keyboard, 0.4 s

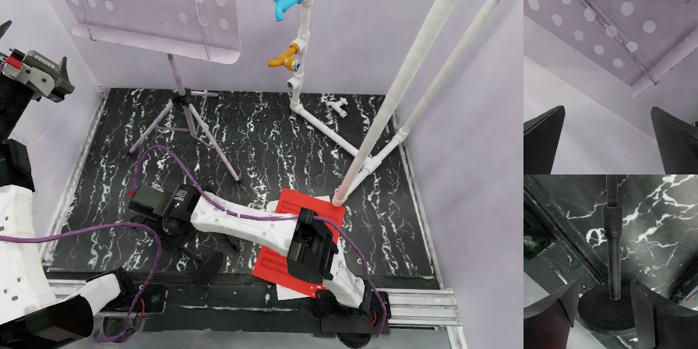R -192 758 218, -35 93 8, 59 16 79, 49. L -390 357 455, 30 -22 93, 62 78 -1, 83. Camera 878, 2 87 49, 100 -3 0

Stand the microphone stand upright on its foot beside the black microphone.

L> a1 f1 x1
